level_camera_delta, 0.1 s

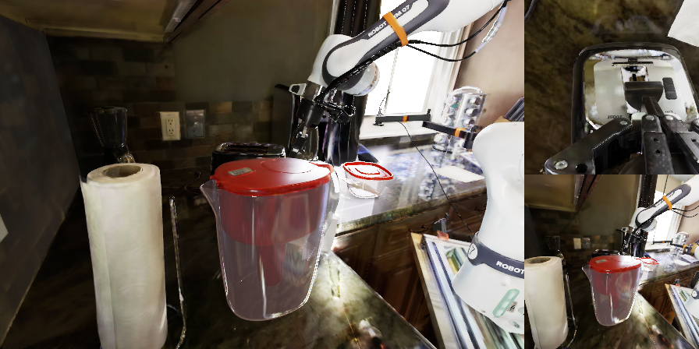R 101 230 761, -30 95 1, -9 -1 -100, 0. Camera 399, 1 36 93, 100 -3 0

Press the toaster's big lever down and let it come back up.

R500529500501498500499
